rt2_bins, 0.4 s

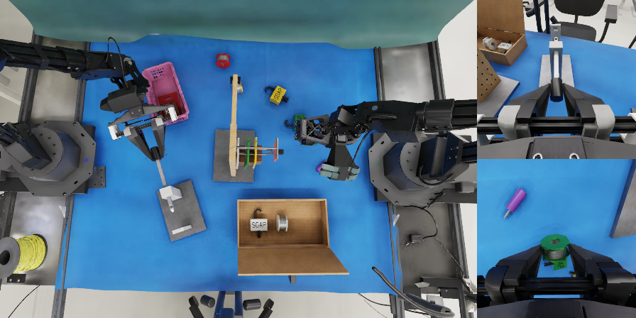R 61 -203 51, 1 28 -96, 0 96 28, 38. L 2 180 113, -88 -32 -34, -34 94 0, 18. Camera -132 -15 771, 19 0 -98, 2 -100 1

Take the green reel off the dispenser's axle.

0 128 128 120 128 128 128 135 128 128 128 128 128 128 199
